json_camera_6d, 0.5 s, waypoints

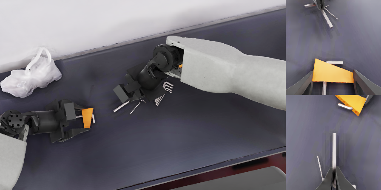R -29 9 1260, -46 50 73, -58 -80 18, 5. L -163 66 1264, 79 -3 61, 20 95 -22, 57. Camera 1258, 0 -23 -97
{"right": {"position": [-0.029, 0.009, 1.260], "rotation": [-0.672, 0.342, -0.657, -0.579, -0.795, 0.178], "gripper": 0.005}, "left": {"position": [-0.163, 0.066, 1.264], "rotation": [0.576, -0.299, -0.761, 0.203, 0.954, -0.221], "gripper": 0.057}}

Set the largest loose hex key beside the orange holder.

{"right": {"position": [-0.054, 0.009, 1.264], "rotation": [-0.737, 0.224, -0.638, -0.436, -0.878, 0.196], "gripper": 0.000}, "left": {"position": [-0.168, 0.076, 1.281], "rotation": [0.604, -0.326, -0.727, 0.224, 0.945, -0.237], "gripper": 0.045}}
